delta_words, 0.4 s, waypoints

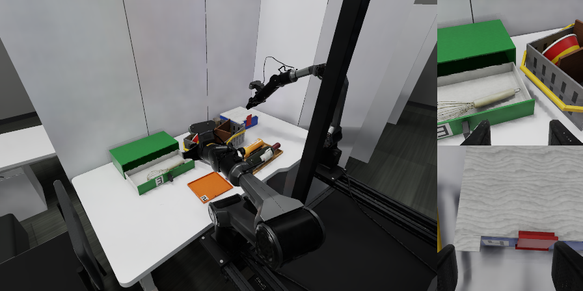R 186 485 1163, -47 77 44, 70 2 72, 57. L -69 417 630, -37 41 83, 91 0 41, 34. Camera 662, 0 54 84, 100 0 0

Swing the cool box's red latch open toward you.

R right 21 up 5 away 5 tipaway 1 cw 3 tipleft 1 open 1 L right 0 open 1
